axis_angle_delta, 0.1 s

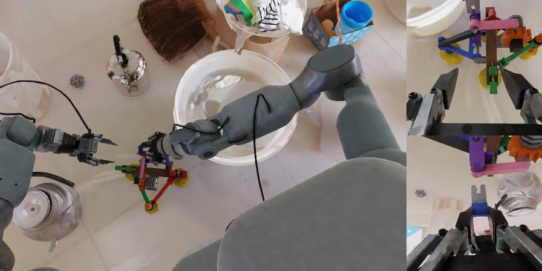R 426 147 278, 39 62 -69, -86 51 -2, 20. L 468 235 242, -27 -60 -76, -86 49 -8, 58. Camera 110 68 1198, 28 -14 -95, -44 -90 0

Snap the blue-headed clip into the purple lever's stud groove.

right position: 0.1 0.3 -0.3; rotation: 0.26 0.85 -0.46 1.1; gripper: 0.0
left position: 0.0 0.0 0.0; rotation: -0.90 0.36 -0.24 0.1; gripper: 5.9
